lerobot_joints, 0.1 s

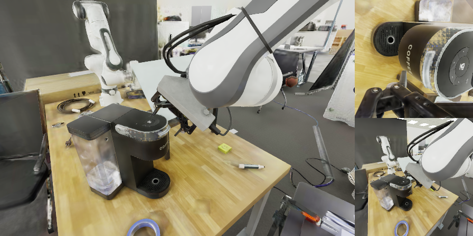R joints -3 -8 18 -150 32 176 57, 547 106 309, 55 15 -82, 79 23 57, 87. Camera 216 411 584, 59 -64 -49, -74 -67 -1
{"j1.pos": -2.9, "j2.pos": -8.0, "j3.pos": 18.2, "j4.pos": -150.1, "j5.pos": 32.3, "j6.pos": 176.1, "j7.pos": 57.2, "grip.pos": 100}

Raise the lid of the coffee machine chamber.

{"j1.pos": -3.3, "j2.pos": -7.8, "j3.pos": 18.4, "j4.pos": -149.7, "j5.pos": 32.0, "j6.pos": 176.0, "j7.pos": 57.4, "grip.pos": 100}
